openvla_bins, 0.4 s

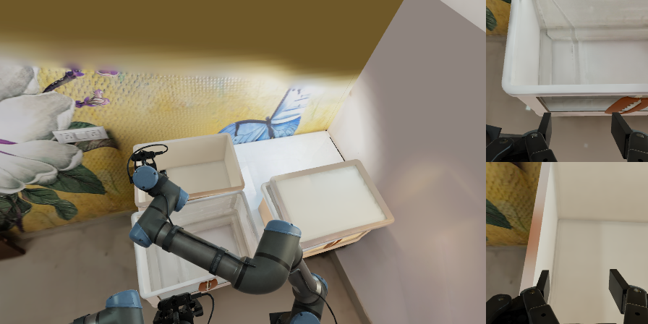R -400 60 1124, -29 3 96, 93 -20 30, 59. L -210 451 843, -28 3 96, 95 -17 28, 58. Camera 1342, 13 -57 -81

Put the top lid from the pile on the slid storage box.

219 119 133 120 127 125 170 160 111 145 128 127 126 168
